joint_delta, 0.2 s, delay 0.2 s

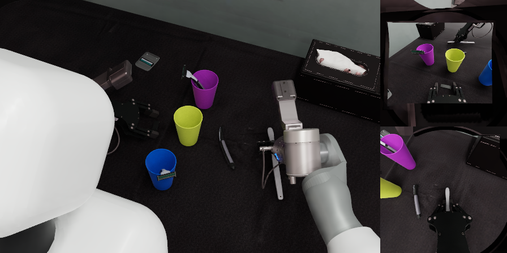R joints 40 42 -53 -91 66 48 -17, 539 -151 25, 55 27 -79, 43 -90 0, 12. L joints -42 47 69 -74 -42 -1 -34, 494 127 16, 37 -77 -52, -90 -43 0, 52. Camera -115 -229 938, 55 24 -80, 39 -92 0

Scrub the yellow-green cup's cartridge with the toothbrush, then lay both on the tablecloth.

R498496494510493491505514 L500500500500500500500501
